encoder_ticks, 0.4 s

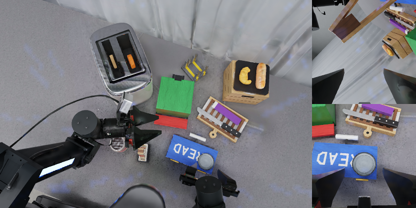R joints 29 75 21 -2 18 -156, 263 -166 95, 58 -1 -81, -2 -100 0, 73. L joints -12 107 30 74 57 -44, 335 28 217, 35 -93 -4, 62 26 -74, 73. Camera 245 5 797, 25 7 -97, 27 -96 0
2373,2903,2285,2027,2251,278,73,1907,3265,2395,2891,2697,1553,73

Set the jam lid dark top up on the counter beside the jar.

2373,2902,2285,2027,2251,279,74,1909,3269,2396,2912,2704,1564,74
